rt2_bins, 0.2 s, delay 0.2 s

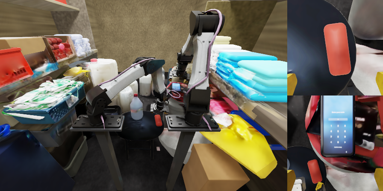R 445 -265 771, 45 -8 -89, -21 -98 -1, 94. L 342 -119 533, 36 -2 -93, -6 -100 -1, 94. Camera -320 2 1114, 85 1 -53, 1 -100 0

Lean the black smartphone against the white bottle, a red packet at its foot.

0 129 128 126 128 128 128 0 127 127 125 127 126 129 0
